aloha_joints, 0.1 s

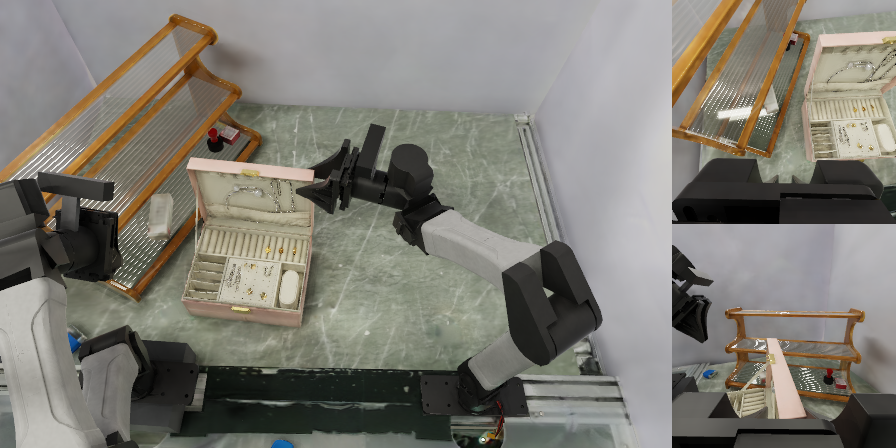R joints 31 89 52 35 -42 0, 321 25 231, 28 96 -1, 96 -28 -1, 42. L joints 28 38 49 -68 21 28, 147 326 239, 62 -11 -77, -16 -99 1, 16. Camera -183 -2 922, 52 -3 -85, 1 -100 4
[0.495, 0.661, 0.862, -1.179, 0.372, 0.486, 0.22, 0.549, 1.546, 0.913, 0.617, -0.737, 0.002, 0.57]

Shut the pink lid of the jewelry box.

[0.495, 0.661, 0.862, -1.179, 0.372, 0.486, 0.22, 0.588, 1.449, 0.795, 0.649, -0.811, -0.197, 0.57]
